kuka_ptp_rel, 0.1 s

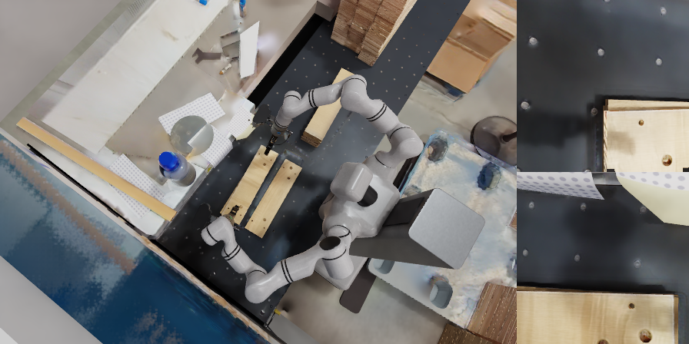R joints -69 -73 -22 -64 -13 -48 195, 403 -41 98, 6 25 -97, 15 -96 -24, 62. L joints -39 -67 93 76 97 102 -205, 357 299 101, 6 -24 -97, 11 -96 24, 62. Camera 210 329 1306, 14 -20 -97, -82 -57 0

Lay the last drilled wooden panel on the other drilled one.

R: PTP_REL {A1 -1.02, A2 -1.33, A3 0.33, A4 2.29, A5 0.25, A6 -1.00, A7 -0.55}
L: PTP_REL {A1 0.03, A2 -0.60, A3 0.55, A4 -1.04, A5 0.68, A6 -0.89, A7 1.01}
